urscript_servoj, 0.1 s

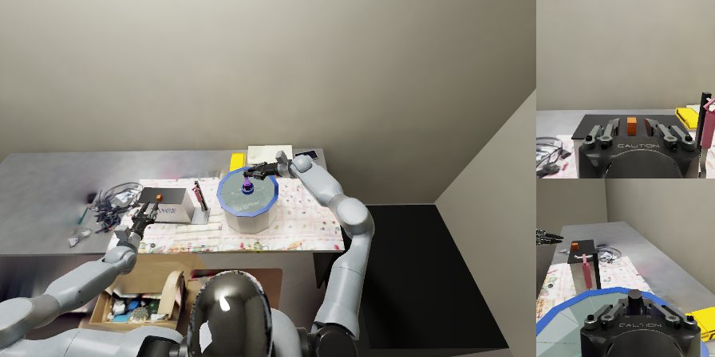R joints -142 -66 94 48 91 -2 -49, 731 20 267, 31 85 -42, 94 -34 0, 20. L joints 89 17 -25 -104 -101 -28 -9, 603 439 240, 98 -9 -20, -9 -100 0, 39. Camera -51 -62 1164, 64 -2 -77, -5 -100 -2
servoj([-2.4793, -1.1438, 1.6456, 0.8450, 1.5927, -0.0376, -0.8579]) # right
rq_move(205) # right
servoj([1.5508, 0.3051, -0.4318, -1.8219, -1.7597, -0.4941, -0.1564]) # left
rq_move(156) # left

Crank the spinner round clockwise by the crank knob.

servoj([-2.4505, -1.0196, 1.6271, 0.9713, 1.5706, -0.0186, -0.8491]) # right
rq_move(255) # right
rq_move(154) # left
